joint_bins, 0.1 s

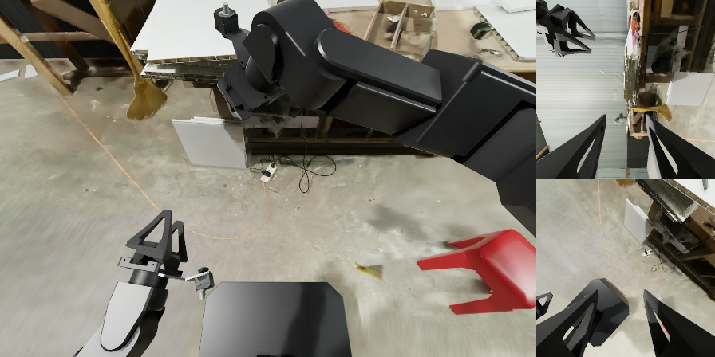R joints -64 13 72 -107 -52 -41 84, 542 62 247, 36 34 -87, 68 -73 0, 66. L joints -39 -30 -17 120 -79 16 -21, 351 207 133, 99 -15 0, 0 0 -100, 56. Torso joints 40. Base. Camera 219 25 524, 50 0 -87, 0 -100 0

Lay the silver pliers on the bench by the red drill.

128 128 128 128 128 128 128 168 128 128 128 128 128 128 128 143 128 132 128 128
